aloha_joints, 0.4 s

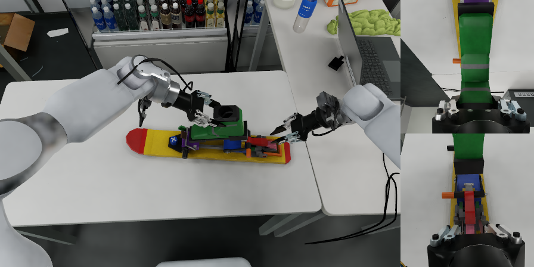R joints 23 38 -73 66 43 -6 -66, 565 -217 98, 4 61 -79, 100 -9 -2, 29. L joints -45 -70 107 -63 85 8 -58, 581 -43 213, -7 -84 -54, 100 -8 -1, 54. Camera 168 37 896, 47 -1 -88, -3 -100 0
[-0.778, -1.219, 1.859, -1.101, 1.481, 0.144, -1.015, 0.60, 0.401, 0.656, -1.273, 1.147, 0.757, -0.105, -1.160, 0.33]

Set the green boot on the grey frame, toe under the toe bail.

[-0.730, -1.218, 1.867, -1.087, 1.506, 0.209, -1.004, 0.43, 0.401, 0.656, -1.273, 1.147, 0.757, -0.105, -1.160, 0.32]
